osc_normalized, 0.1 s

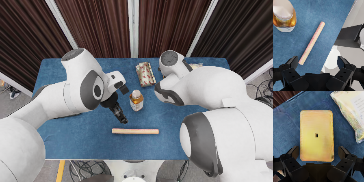R 666 -173 30, 27 -19 -94, -52 -85 2, 85. L 373 71 216, -25 -35 -90, -77 -50 41, 85. Camera 199 -8 883, 39 3 -92, 6 -100 -1

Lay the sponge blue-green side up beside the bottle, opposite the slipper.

[0.002, -0.002, -0.007, 0.000, 0.000, 0.000, -1.00, 0.005, 0.007, 0.018, -0.013, 0.008, 0.022, -1.00]
